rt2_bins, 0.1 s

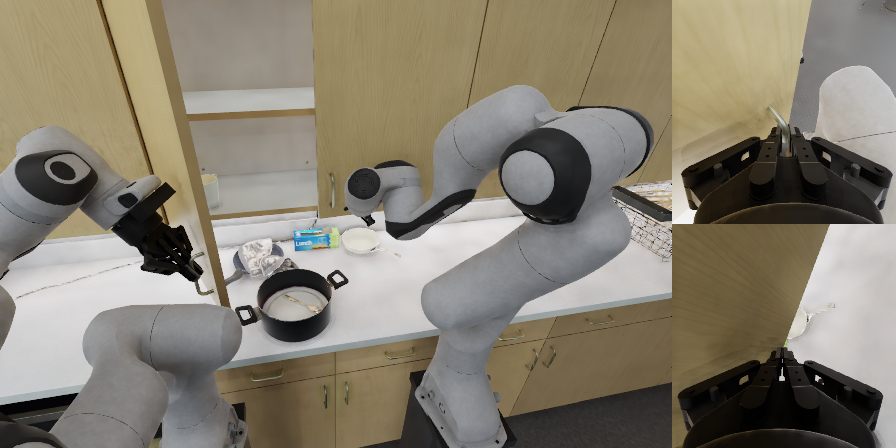R 441 -164 356, 74 -19 -64, -66 -39 -64, 1. L 124 265 446, -17 -57 -80, -96 28 1, 8. Camera -451 86 889, 83 -16 -53, -19 -98 0

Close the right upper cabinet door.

0 130 128 128 128 128 128 255 128 128 128 128 128 128 255
